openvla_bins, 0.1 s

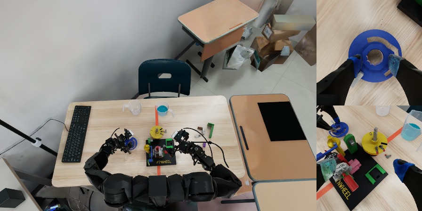R 65 198 1111, -66 -19 73, 63 -68 38, 91. L -185 245 1250, 41 14 90, 65 65 -39, 40. Camera 1242, -2 -50 -87

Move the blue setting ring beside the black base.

128 128 128 128 128 128 254 128 129 130 128 128 127 73
